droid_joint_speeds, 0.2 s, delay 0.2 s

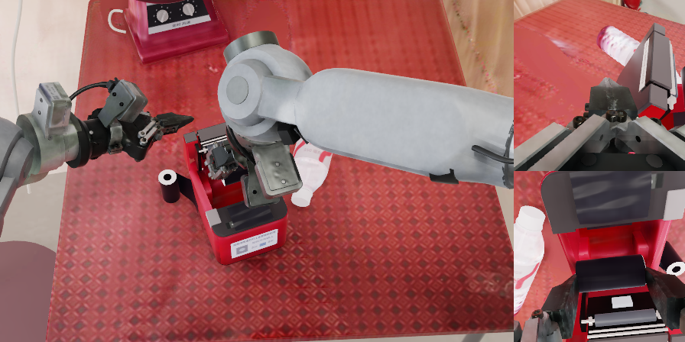R joints -129 -77 86 77 -18 36 -43, 608 15 133, 31 9 -95, -29 96 0, 58. L joints 11 -54 12 -70 -34 23 46, 687 90 152, 47 -78 -43, -86 -52 0, 0. Camera 113 20 914, 53 -3 -85, -5 -100 0

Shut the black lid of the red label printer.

[0.00, 0.00, 0.00, 0.01, 0.00, -0.01, 0.00, 0.48, 0.00, 0.00, 0.00, 0.00, 0.00, 0.00, 0.00, 1.00]
